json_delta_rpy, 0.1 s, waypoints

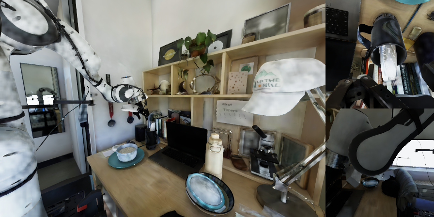R 573 234 296, 44 18 -88, -37 93 0, 74. Camera 165 -481 483, 65 75 -13, 76 -65 0

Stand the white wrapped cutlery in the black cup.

{"arm": {"position": {"x": 1.5, "y": 0.2, "z": -0.1}, "rotation": {"roll": 0.0, "pitch": -0.2, "yaw": -0.2}, "grip": 0.84}}
